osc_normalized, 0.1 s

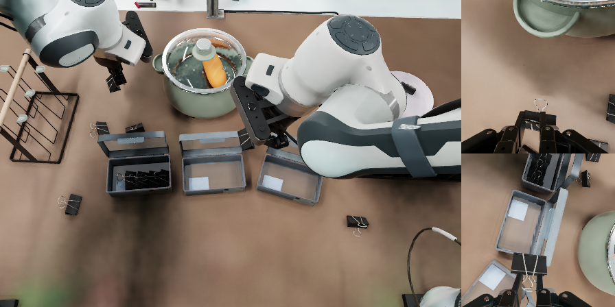R 376 -87 212, 15 26 -95, 90 37 25, 19. L 614 273 115, 27 13 -96, -87 -40 -30, 21. Camera -8 2 863, 45 -4 -89, -2 -100 4

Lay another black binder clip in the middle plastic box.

[-0.058, 0.057, -0.028, 0.000, 0.000, 0.000, 1.00, 0.000, 0.000, 0.000, 0.000, 0.000, 0.000, 0.99]
